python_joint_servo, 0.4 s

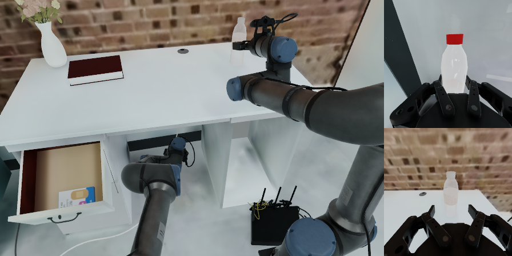R joints -80 -96 -105 1 82 3, 715 -346 135, 94 3 -34, 2 -100 -1, 88. L joints -106 -189 -31 -33 110 73, 840 26 -680, 35 25 -90, -93 -2 -36, 59. Camera -272 73 603, 73 -14 -66, -19 -98 0
right.servo_j([-1.388, -1.684, -1.825, 0.022, 1.423, 0.051])
right.gripper.move(0.088)
left.servo_j([-1.842, -3.301, -0.543, -0.576, 1.913, 1.271])
left.gripper.move(0.059)

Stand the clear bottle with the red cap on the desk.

left.servo_j([-1.926, -3.119, -0.845, -0.493, 2.048, 1.180])
left.gripper.move(0.020)
